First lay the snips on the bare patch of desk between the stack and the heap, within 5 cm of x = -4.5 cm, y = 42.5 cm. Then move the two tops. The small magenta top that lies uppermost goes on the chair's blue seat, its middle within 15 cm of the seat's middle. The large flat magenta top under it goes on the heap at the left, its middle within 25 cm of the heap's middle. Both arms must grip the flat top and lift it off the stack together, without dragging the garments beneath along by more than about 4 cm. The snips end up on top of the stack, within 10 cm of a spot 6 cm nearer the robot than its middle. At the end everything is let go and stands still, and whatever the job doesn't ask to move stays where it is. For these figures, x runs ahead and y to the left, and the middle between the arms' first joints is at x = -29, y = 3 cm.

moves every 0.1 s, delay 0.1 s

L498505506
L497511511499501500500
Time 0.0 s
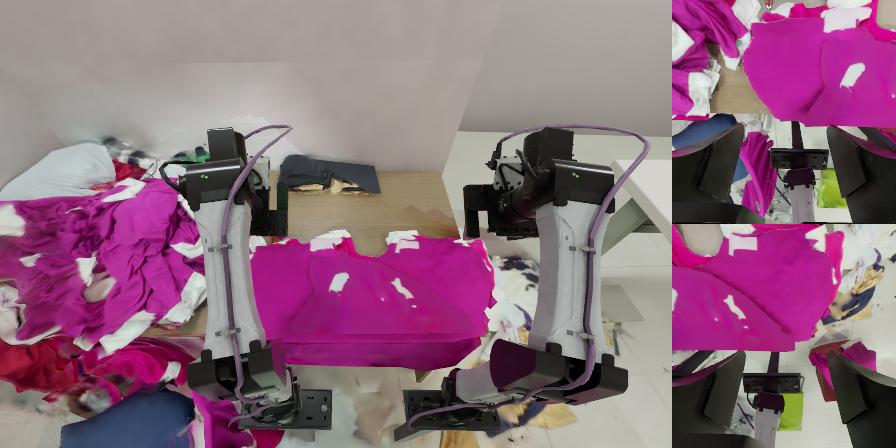C551 R575630347500588547600497506087 L454627345499586551600505493087

L493524526498502500491
L489535539497503500491
L486545551497505500487
L483548557498506500492
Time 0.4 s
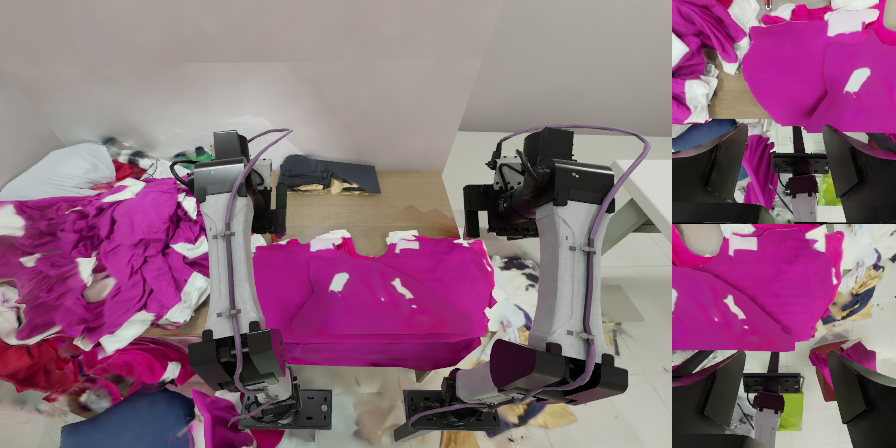C551 R575630347500588547600497506087 L452634352500588547600504492077

L482548559499506500487
L482547560500506499491
L484547559500506499488
L484546559501506499492
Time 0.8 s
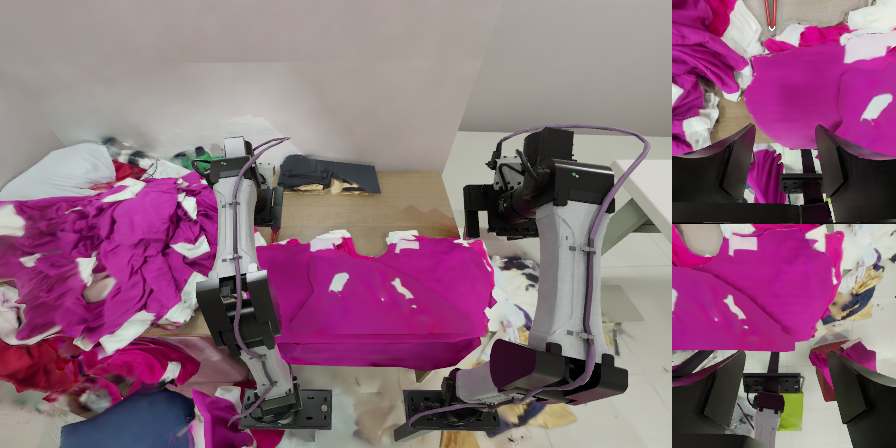C551 R575630347500588547600497506087 L447652369502591541599503487062

L485544559502507500491
L486543559503507500495
L489543553502506499495
L492545548501506499500
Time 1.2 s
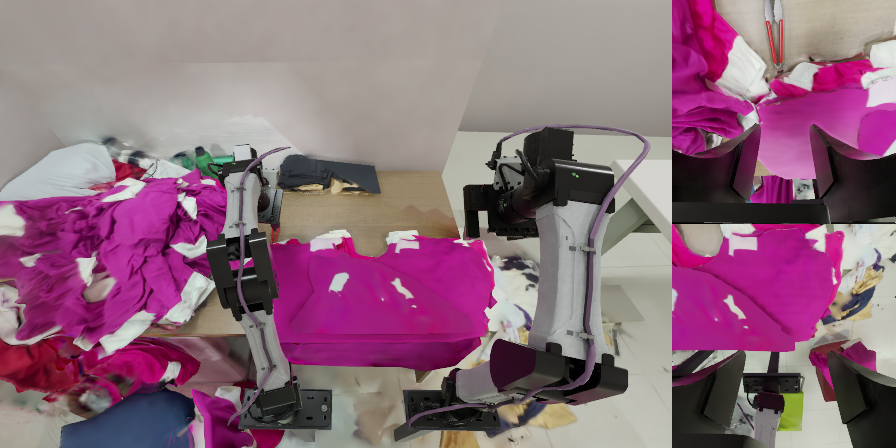C551 R575630347500588547600497506087 L444670386505593537598502482051

L496535536501505499500
L498525527502504499500
L501510517503504499500
L501500512503503499500
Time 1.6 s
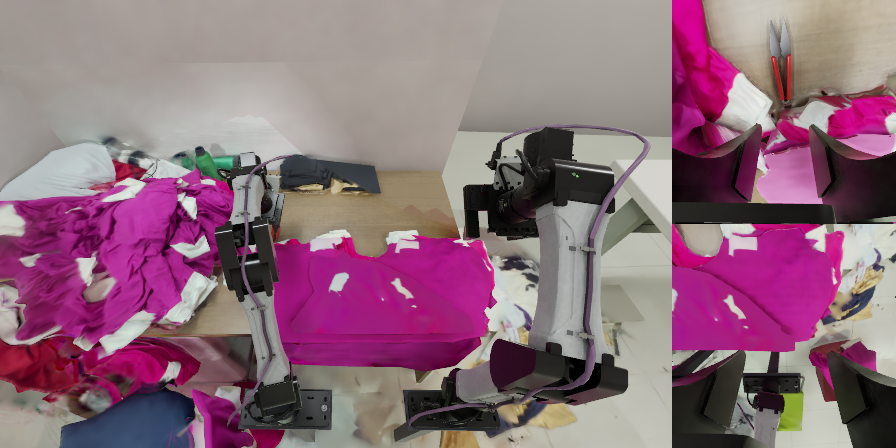C551 R575630347500588547600497506087 L442683395506594534598502479049

L501497509503503499500
L502498507502502499500
L502501505
L502501505
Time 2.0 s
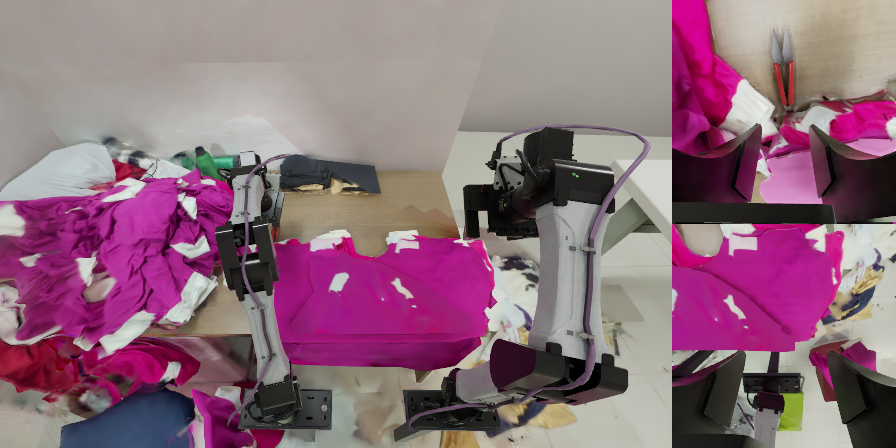C551 R575630347500588547600497506087 L441683396505593536598503478049

L502501505
L502501503
hold
hold
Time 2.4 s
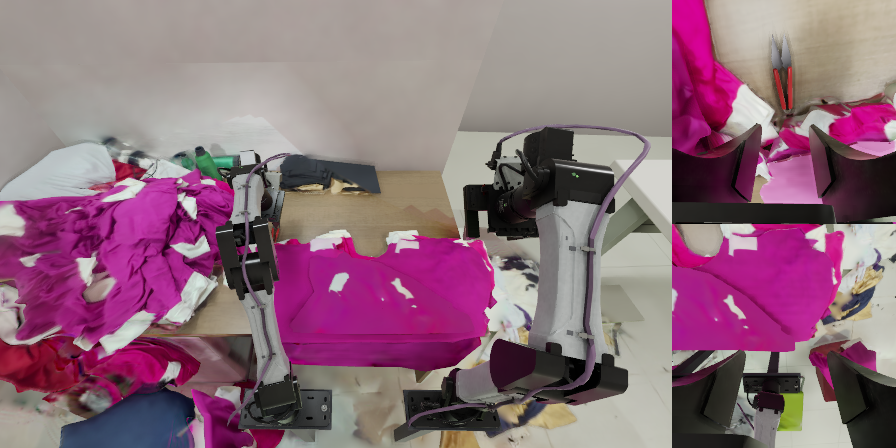C551 R575630347500588547600497506087 L442683398507593537597502477049

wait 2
L500506501499498500500
L500512502499496500500
L499524506500492500500
L499534510500488500500
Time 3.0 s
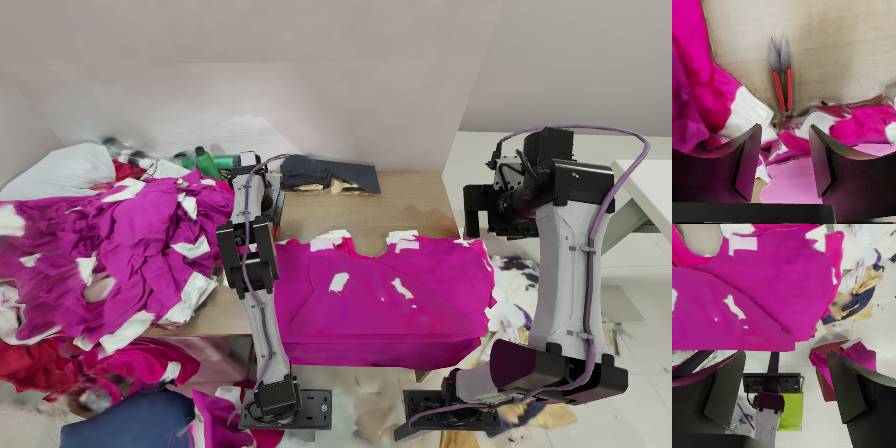C551 R575630347500588547600497506087 L442684399507593537597501478049

L499540509499487500495
L499543507498487501495
L500536503499490501500
L499528501500493502500
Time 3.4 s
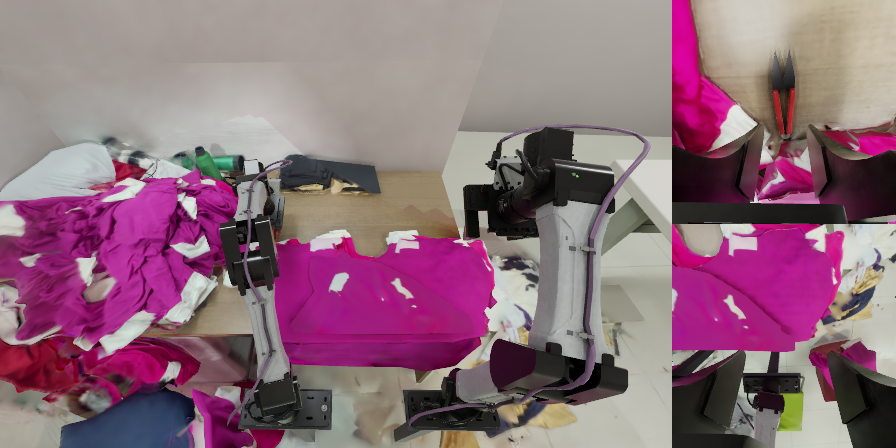C551 R575630347500588547600497506087 L442696401506593537599499487045

L499519501500495502500
L498514501500496503500
L498512499499496503500
L499511496499496502500
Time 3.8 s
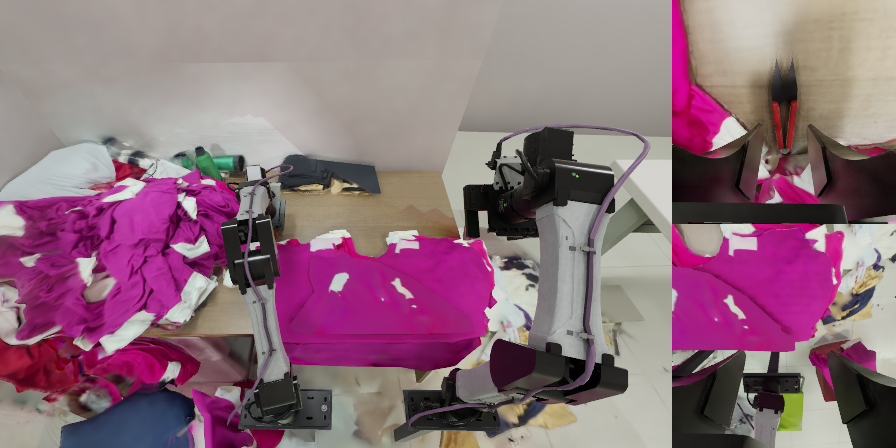C551 R575630347500588547600497506087 L442699402505592539599499489045

L500510495498497502500
L500510494497497502500
L500507495498497502500
L500507495498497502500
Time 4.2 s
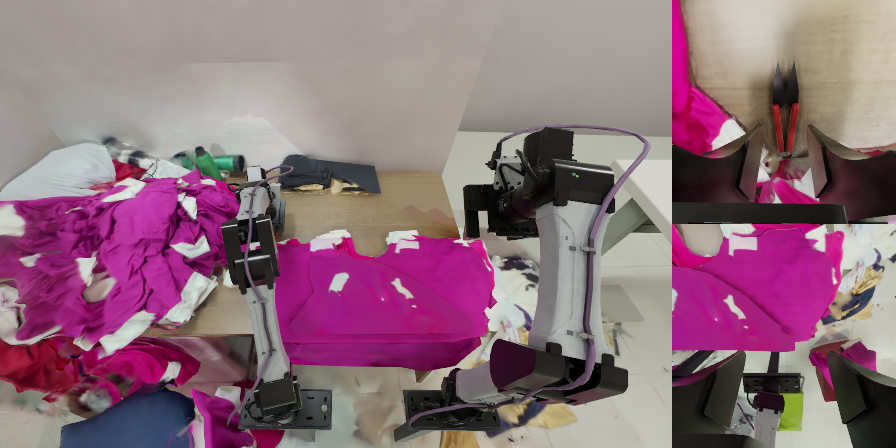C551 R575630347500588547600497506087 L442700402505592539599499490045

L500507495498498502500
L500504496
hold
hold
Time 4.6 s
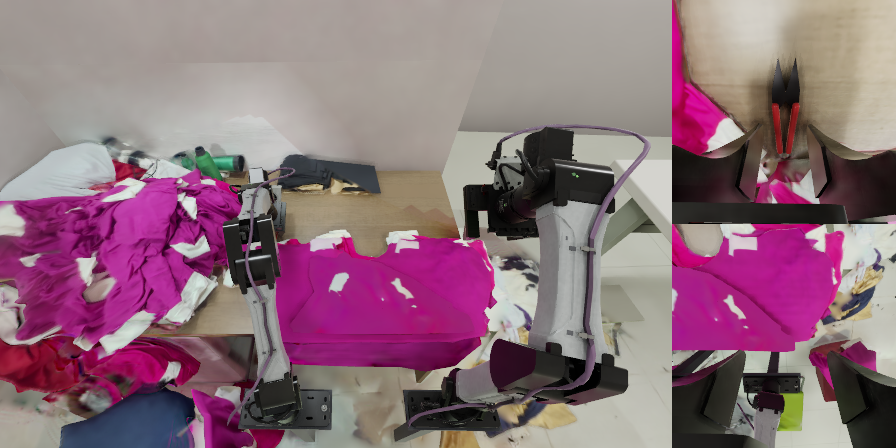C551 R575630347500588547600497506087 L442701401502593538600501491045

hold
hold
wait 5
L499501498
L500501498500500499460
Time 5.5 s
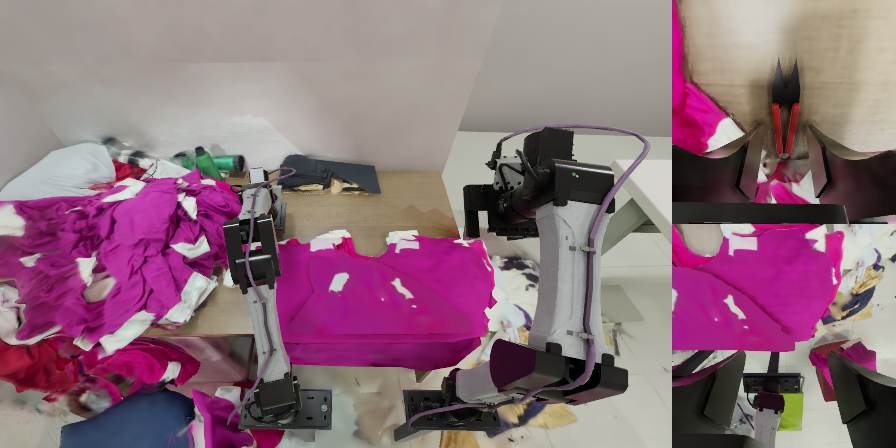C551 R575630347500588547600497506087 L442701401502593538600501492045

L500501498500500499460
L500501497499500499476
L499501496498500500485
L499501496498500500485
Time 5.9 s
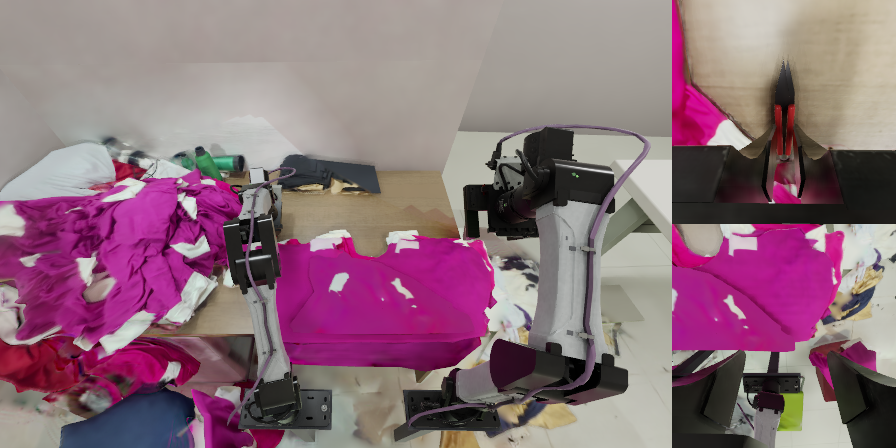C551 R575630347500588547600497506087 L442701402502592539600501492016

L499501496498500500485
L499501496
L499501496
L499501496
L499501496
L500501497
L500501497
L500500498
L500500498
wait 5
L500493498
L500486499
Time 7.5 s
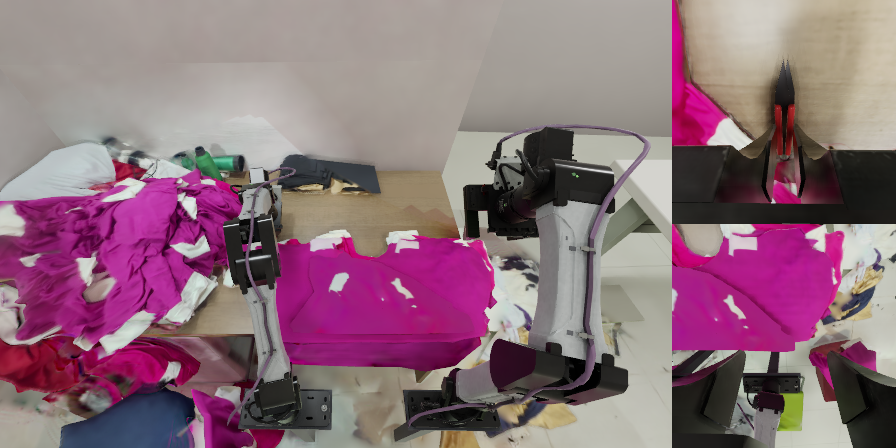C551 R575630347500588547600497506087 L442701401502593538600501492016

L499466496
L498448497503501500490
L497431493505501500490
L498418486505501500490
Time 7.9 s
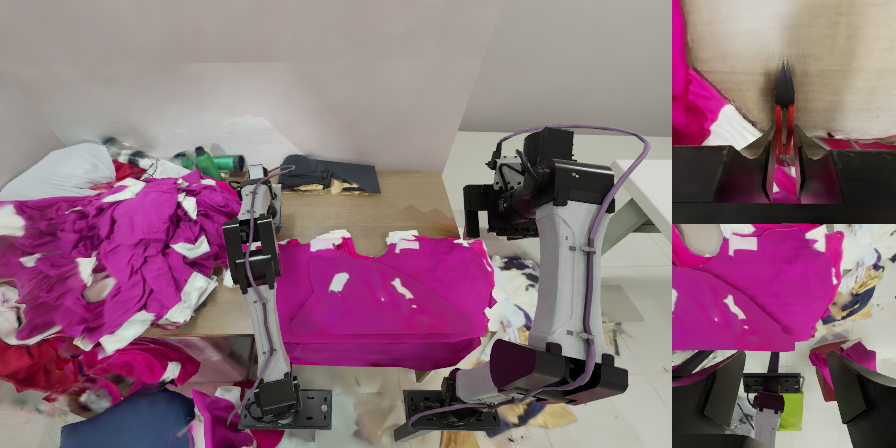C551 R575630347500588547600497506087 L442697399502594534600501492016

L498428486505500500490
L497432489507500500490
L496441494508500500490
L496453499508501500490
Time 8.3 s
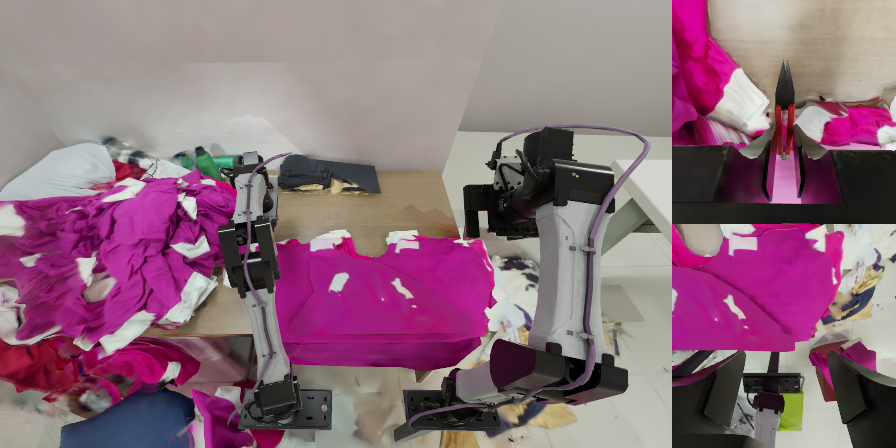C551 R575630347500588547600497506087 L442683394502595530600500492016

L496460504510501501490
L496465507511501501490
L496467509511501501490
L496467510512501501490
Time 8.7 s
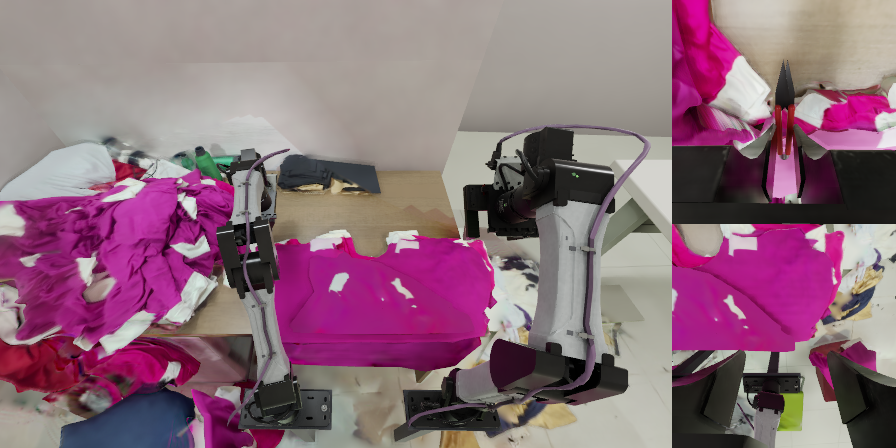C551 R575630347500588547600497506087 L442681392502596528600500492016

L496467511512500501490
L496468511512500501490
L498475510510500501490
L500486509507501500490
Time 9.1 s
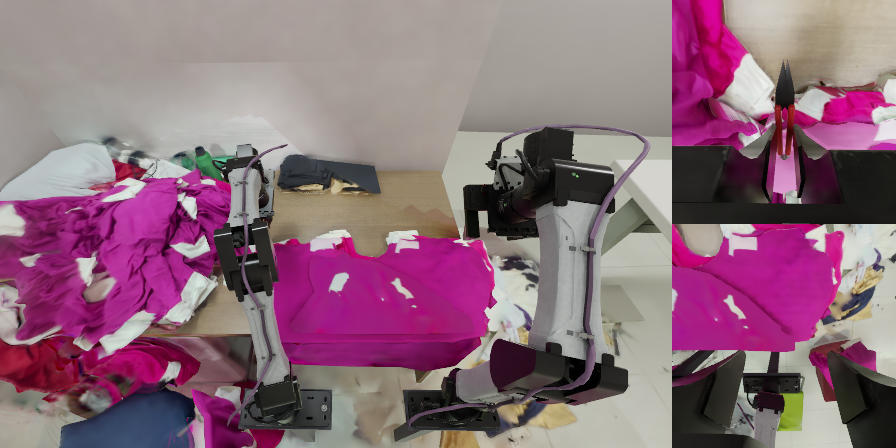C551 R575630347500588547600497506087 L441675392501595533600501492016

L501497508504501499490
L501503506
L501505504
L500505503
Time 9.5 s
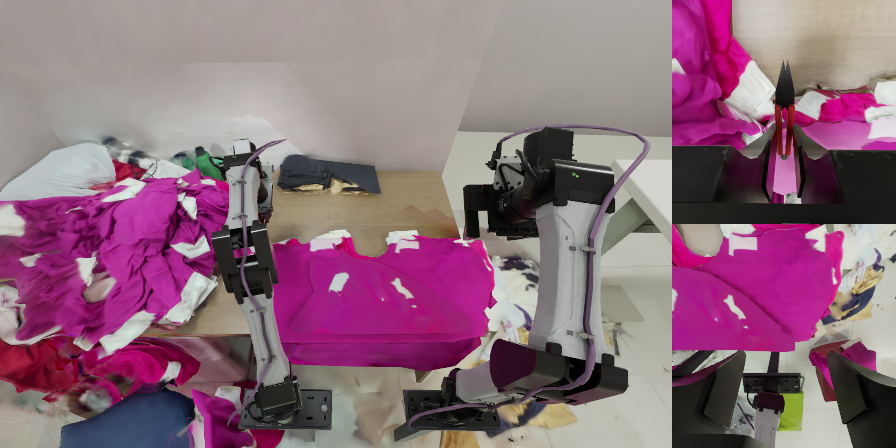C551 R575630347500588547600497506087 L441671393502593537600502492016

L500505502
L500505500
L500505500
L500505500
L500505500
L500505500
L500505500
L500505500
L500505500
L500505499
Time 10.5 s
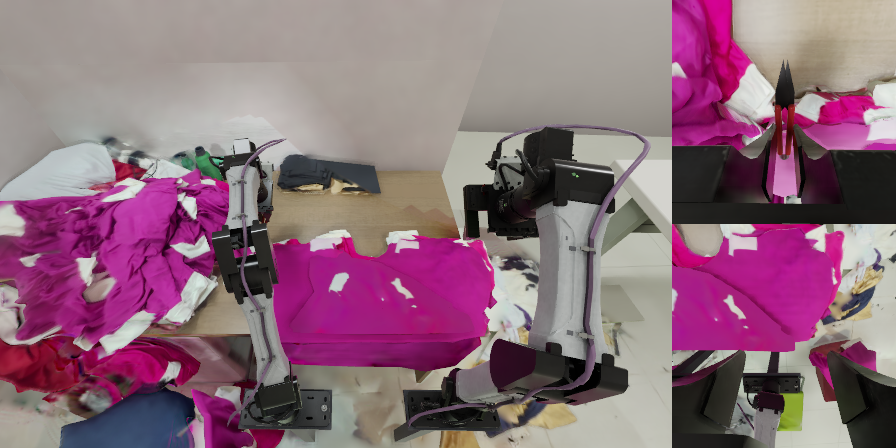C551 R575630347500588547600497506087 L441671394502592538600501491016

L500503499
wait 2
L498499492499501500490
L495496484
L490492465499504500490
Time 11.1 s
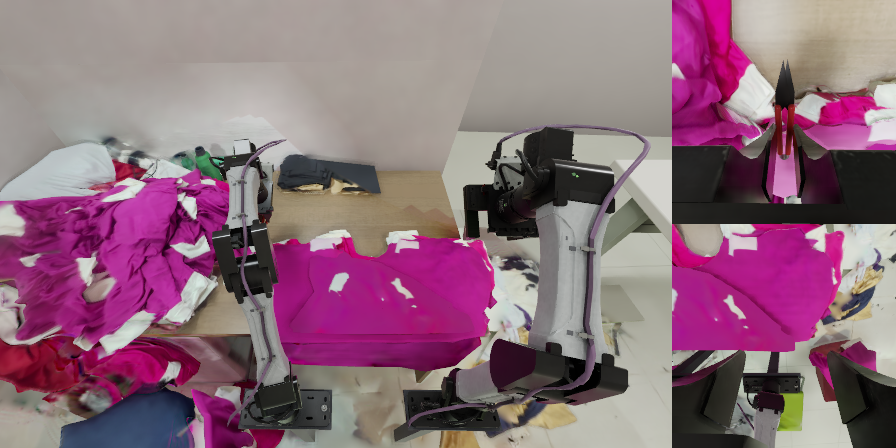C551 R575630347500588547600497506087 L440673394502593537600501491016

L486483447500507500490
L482469435504509501490
L480459435508511502490
L481466433508513502490
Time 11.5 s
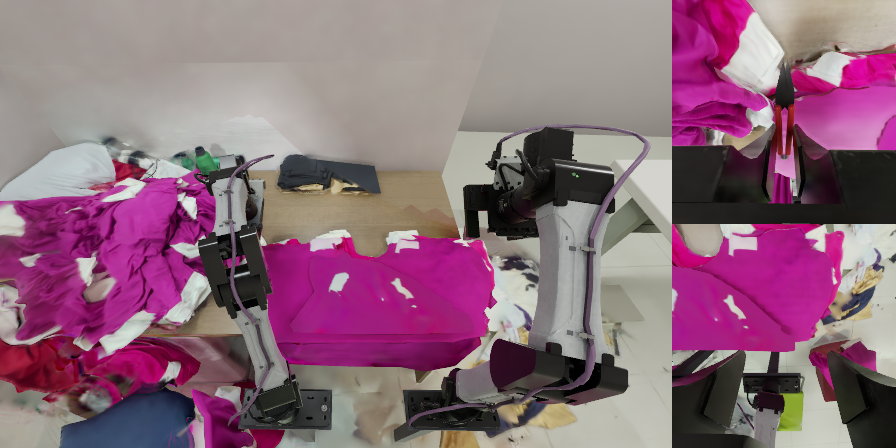C551 R575630347500588547600497506087 L434673377505595532599499488016

L483479432506515502490
L484494430503515501490
L485502430502515501490
L485514437503515501490
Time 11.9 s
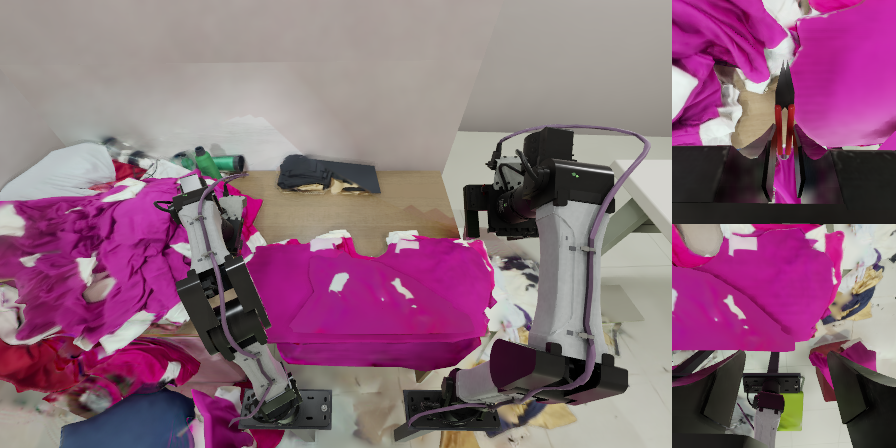C551 R575630347500588547600497506087 L425668355507594535598500480016

L485524443503514501490
L487537458504513501490
L488546471504511502490
L493546486505510502490
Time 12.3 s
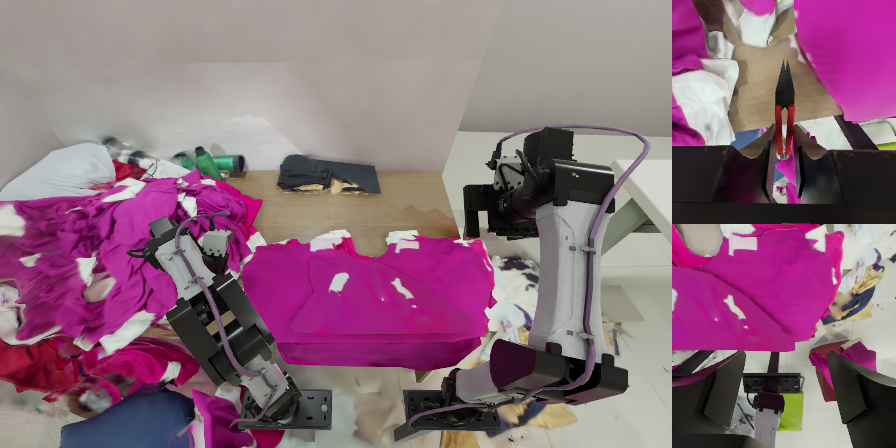C551 R575630347500588547600497506087 L418679337512594532596497473016

L496543496506508503490
L498536502505506503490
L501533503504504501490
L501526502503502500490
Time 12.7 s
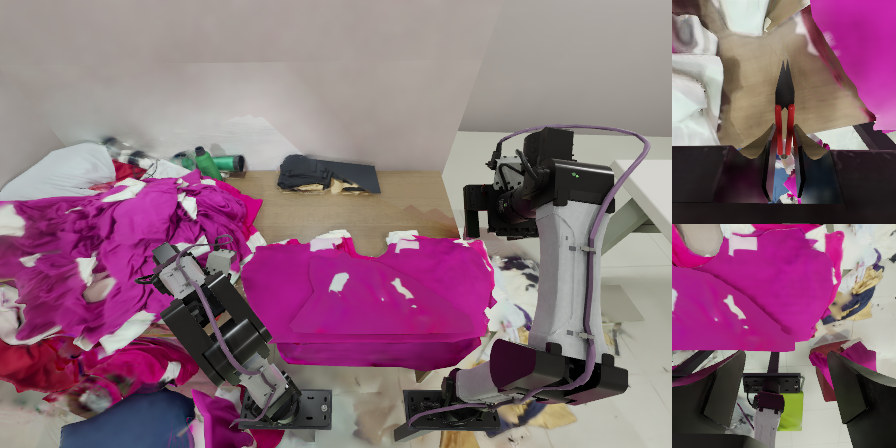C551 R575630347500588547600497506087 L416693334512593534595500468016

L503520501
L504515499
L506511498
L507508497
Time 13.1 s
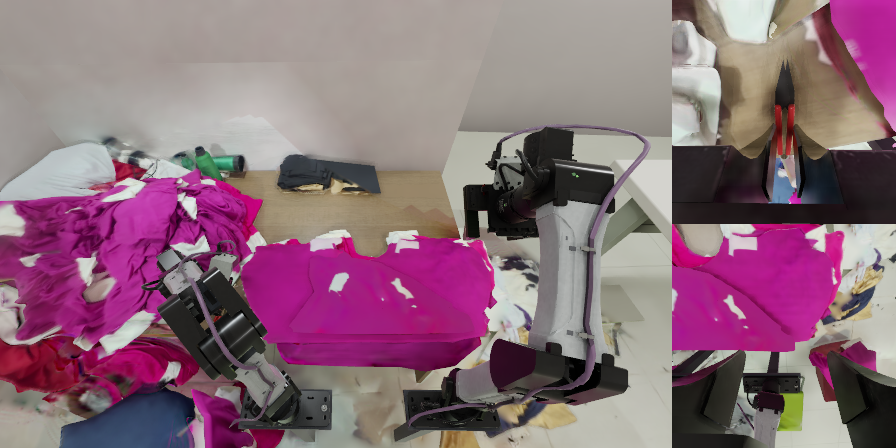C551 R575630347500588547600497506087 L415698336510593536594503467016

L509506495
L510506494
L511506493499501497490
L511505493499501497490
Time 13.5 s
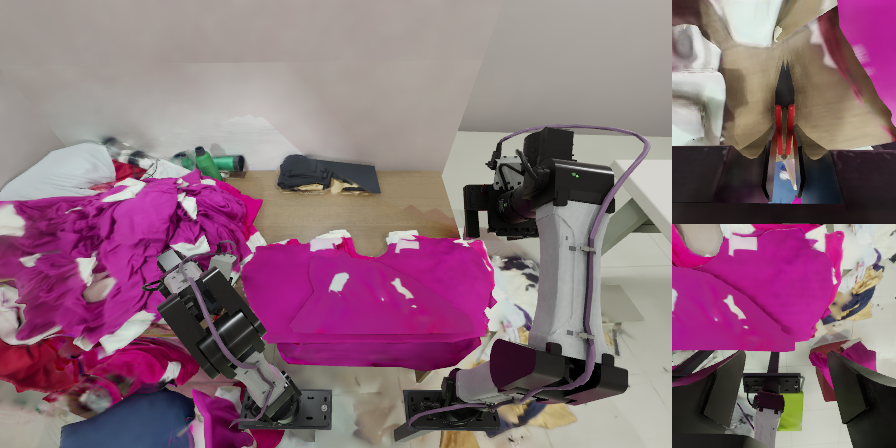C551 R575630347500588547600497506087 L414699336510592537594503467016

L509503494
L505500497
L502498499
L501497499
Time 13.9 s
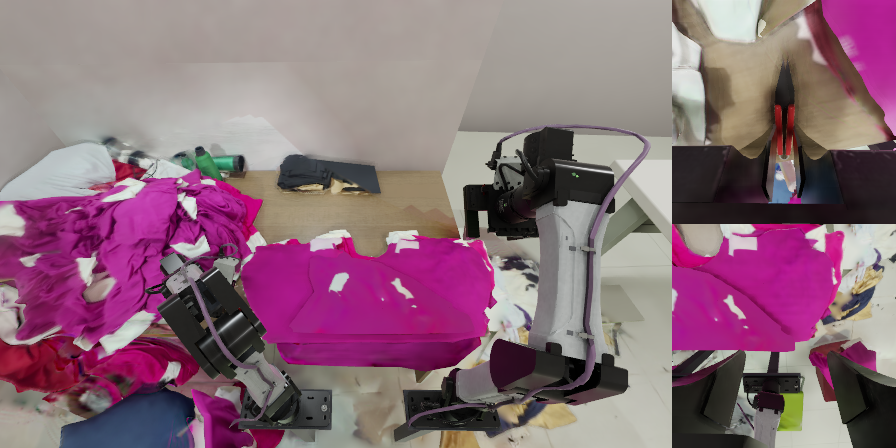C551 R575630347500588547600497506087 L416701335512593536594501466016

L500497500
L500497500
L500497500
L500497500
L500498500
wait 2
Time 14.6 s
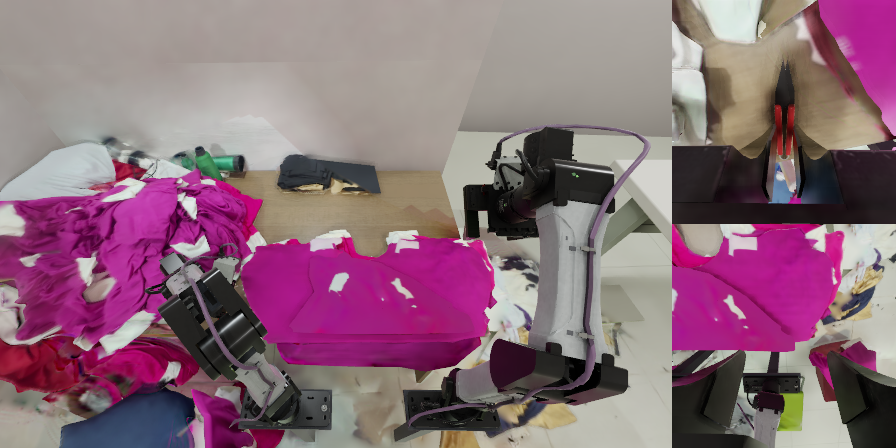C551 R575630347500588547600497506087 L416700335512592537594501466016

L500500500500500500525
L500500500500500500525
L500500500500500500520
hold
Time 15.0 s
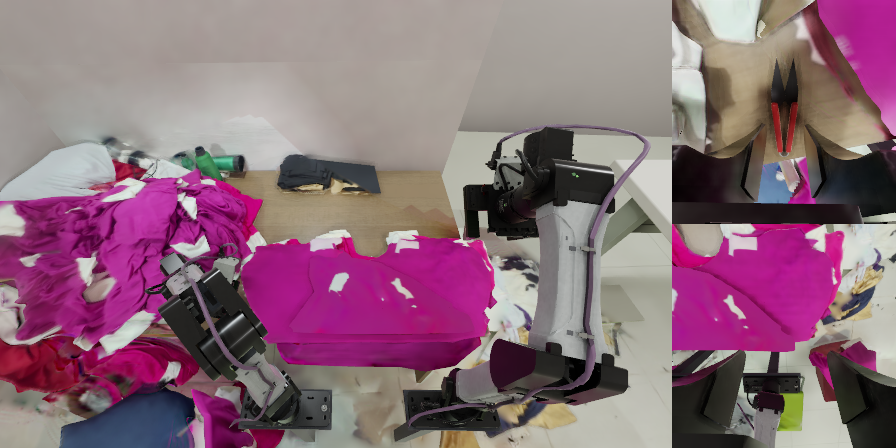C551 R575630347500588547600497506087 L417700335512592537594501466040

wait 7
L500491500499502501500
L500482499499505501500
L501461498497511503500
L501441499497517505500
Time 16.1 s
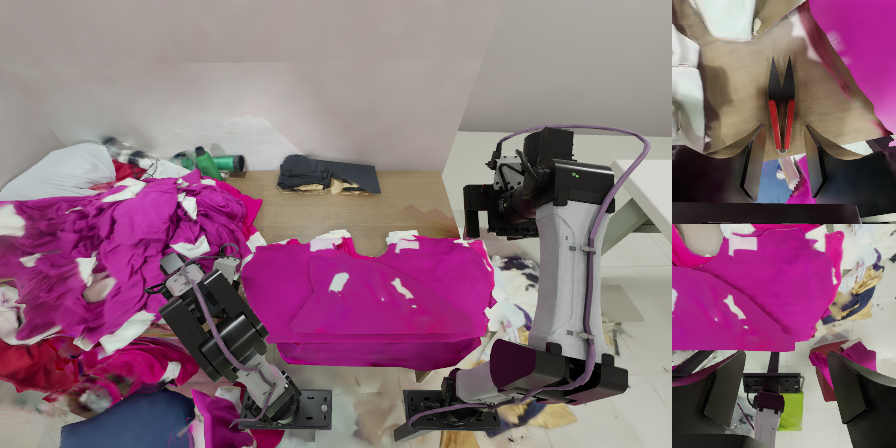C551 R575630347500588547600497506087 L417698334513593536593501464040

L511431497495523507507
L526432490492527507507
L550451482488530506506
L564466477486530505500
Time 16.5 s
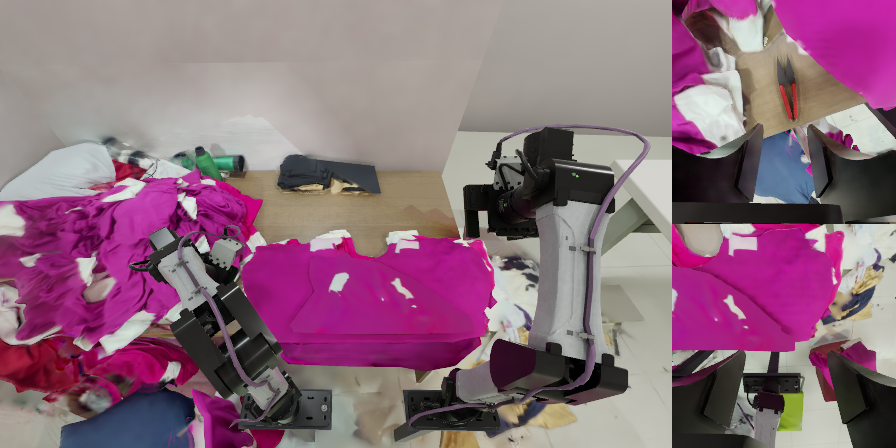C551 R575630347500588547600497506087 L420677338512593535583510445047

L573482475486528506500
L575493475487525506500
L575503473487522507500
L571505475487519508500
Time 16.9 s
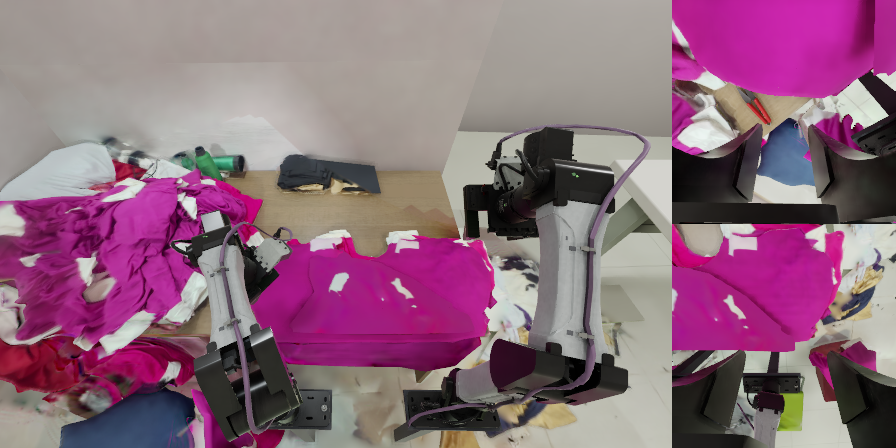C551 R575630347500588547600497506087 L446668336516595525558511419048

L568504478488517509500
L565503480490515510500
L563503480491513511500
L562503481492512511500
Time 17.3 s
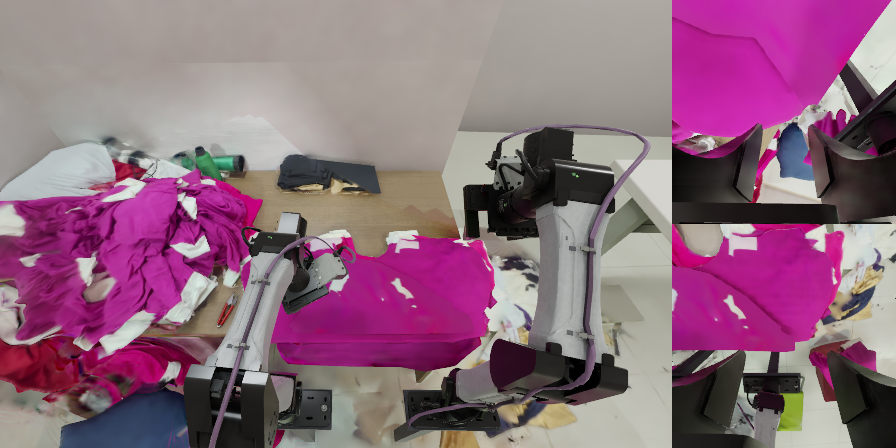C551 R575630347500588547600497506087 L474669333517598513530508405048

L562506483492512512500
L563507489494512512500
L559512493496512512500
L555518494498513511500
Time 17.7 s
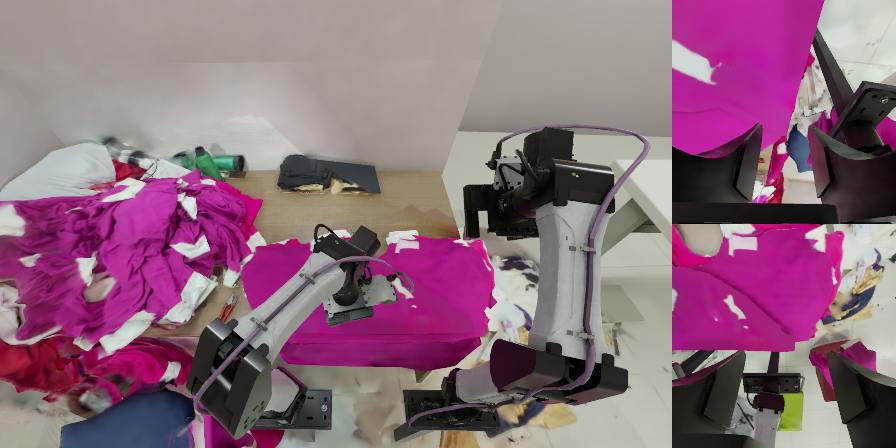C551 R575630347500588547600497506087 L500672326511599500506500400048

L541519498500509509505
L531517503502507506505
L518509508504502503500
L511503510505500502500
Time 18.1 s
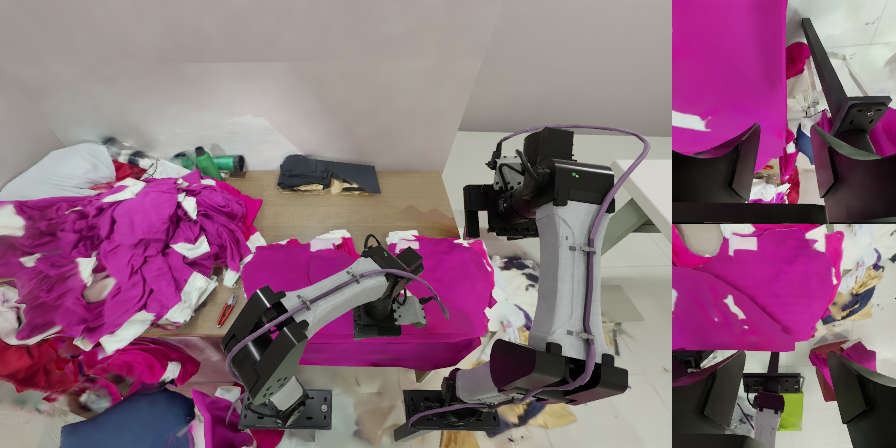C551 R575630347500588547600497506087 L513679322503600494492494401053

L507500510505499502500
L505500509504499503500
L505500508504499503500
L504500508504500503500
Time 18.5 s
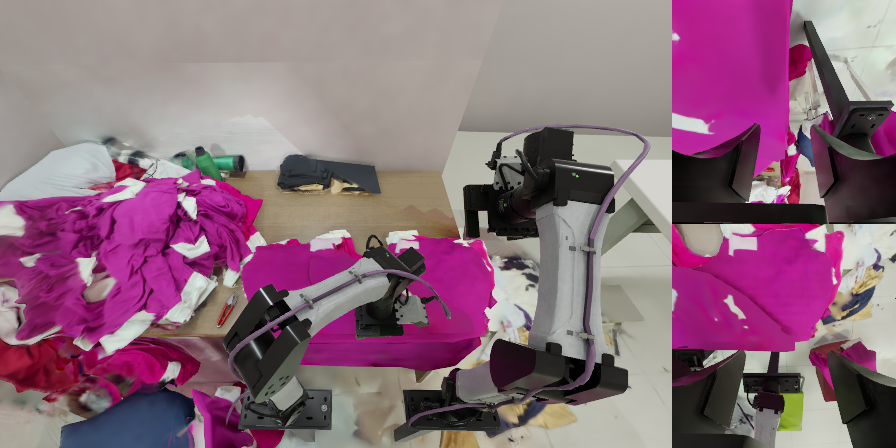C551 R575630347500588547600497506087 L514679322504600495492496400053

L503500506503500503500
L501500504
L500500502
hold
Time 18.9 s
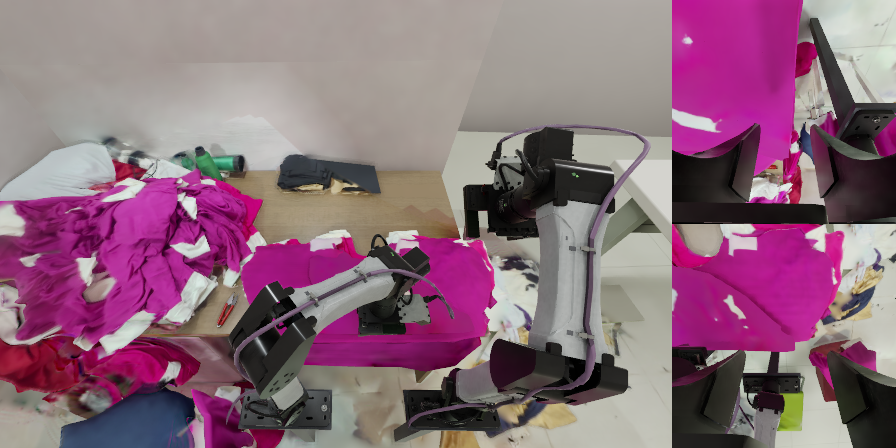C551 R575630347500588547600497506087 L515679324502600498493499400053

hold
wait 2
L500505499
L500511498
L500519498
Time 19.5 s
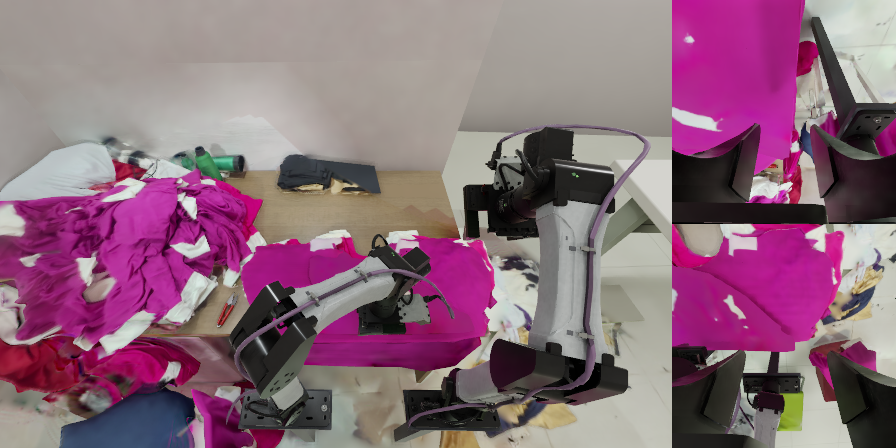C551 R575630347500588547600497506087 L515679324502600499492499400053

L499524497
L497526495
L497522496
L498518497
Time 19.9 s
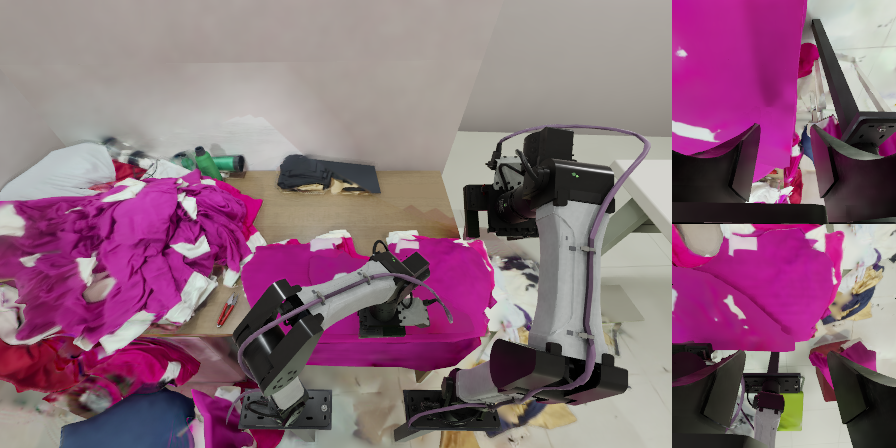C551 R575630347500588547600497506087 L516684324501600499492499400053

L497516497
L497516496
L496517495
L495515495
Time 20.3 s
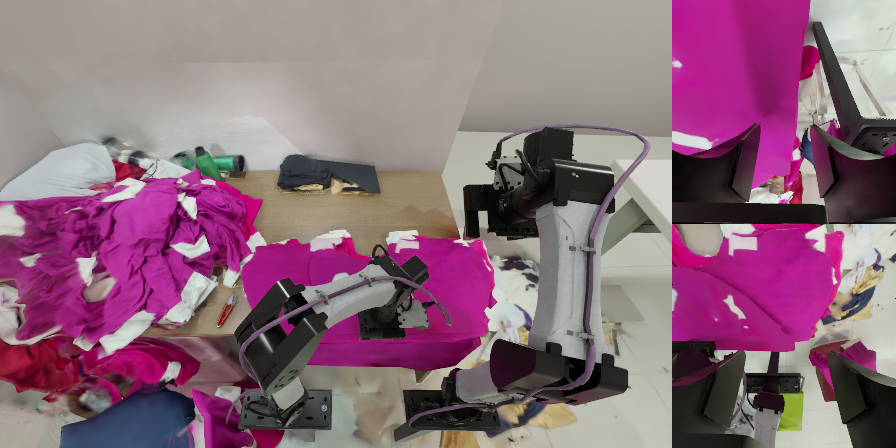C551 R575630347500588547600497506087 L516687324502600500492500400053

L495513496
L495512496
L495511496
L494510495
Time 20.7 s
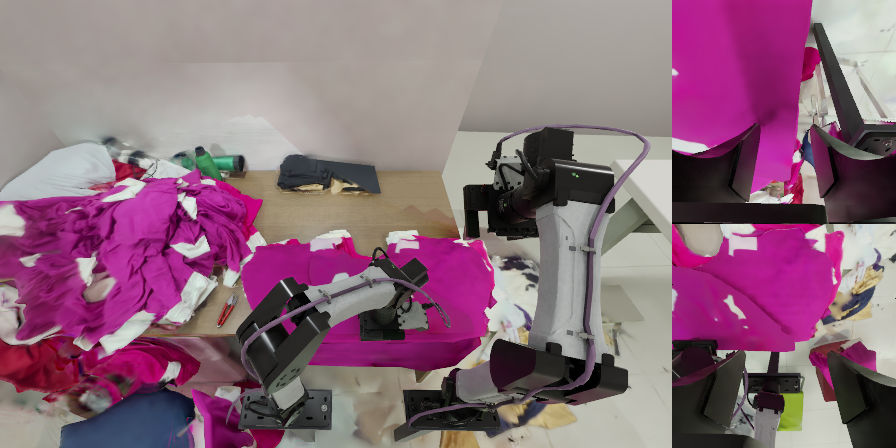C551 R575630347500588547600497506087 L516689324503600500492500400053

L494508495
L494507495
L493507494
L494506495
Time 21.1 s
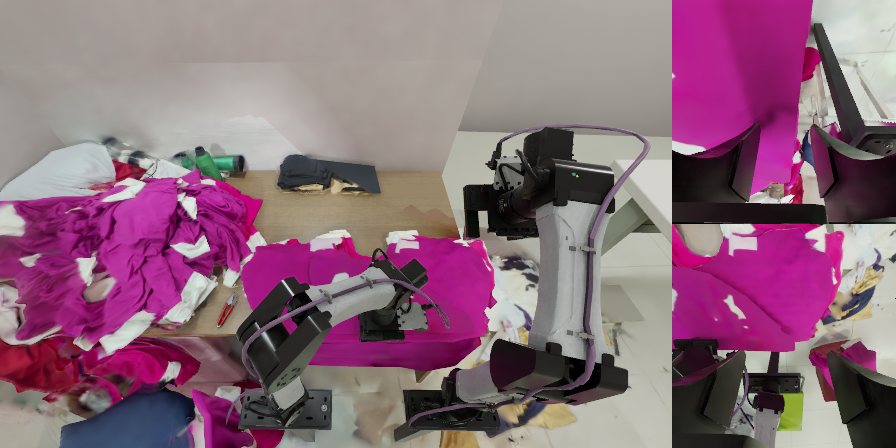C551 R575630347500588547600497506087 L516690324502600500492500400053

L496504496
L496503497
L496503497
L496502497
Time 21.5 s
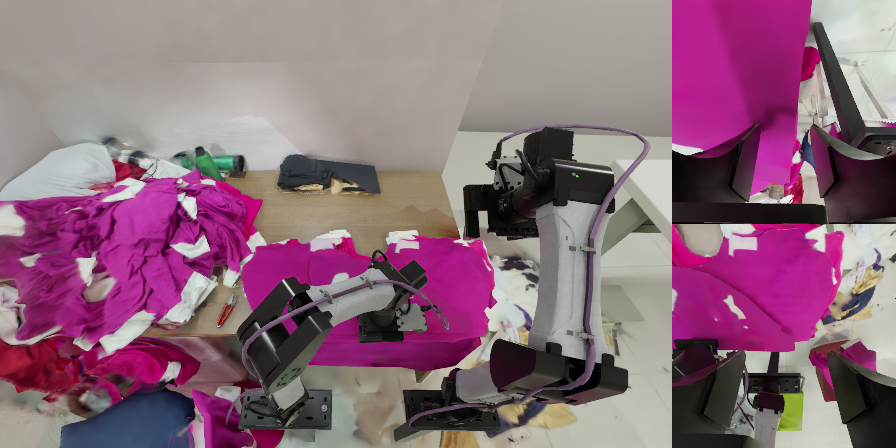C551 R575630347500588547600497506087 L516691324502600500492500400053

L496502497
L496502497
L496502497
L496502497
L496502497
L496502497
L496502497
L496501497499500501460
L496502497499500501460
L496502494497500501464
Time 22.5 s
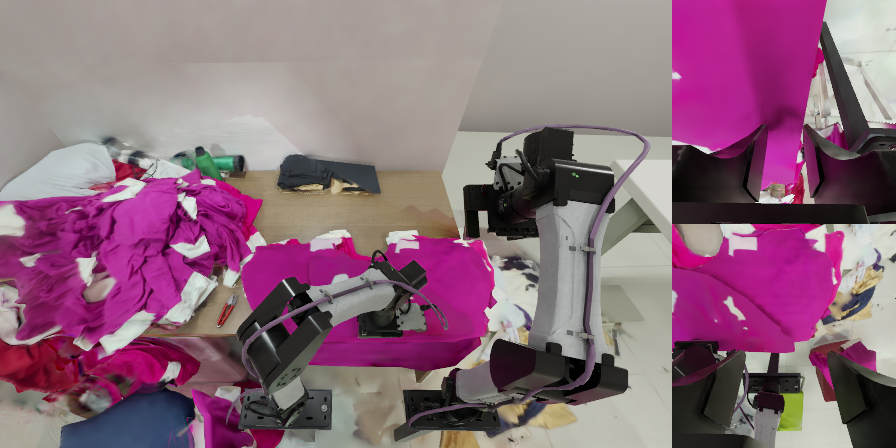C551 R575630347500588547600497506087 L516690325501600502492502400027

L498502495497500500484
L498502492495500500492
L498502492495500500493
L498501492495500500493
